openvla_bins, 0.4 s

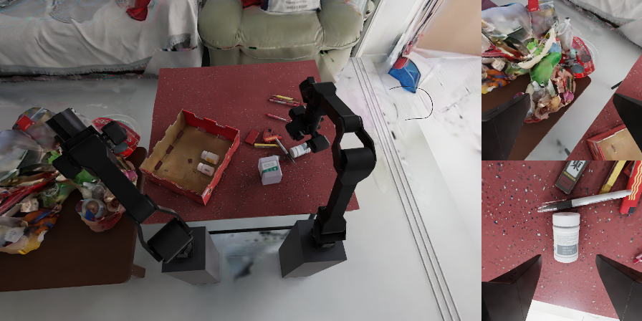R 237 -78 943, 2 49 87, -37 -81 46, 57. L -436 -36 750, -49 -8 87, 70 -64 33, 86. Camera 879, -1 -49 -87

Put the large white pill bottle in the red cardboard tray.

130 129 130 128 127 128 172 128 128 128 128 128 128 255
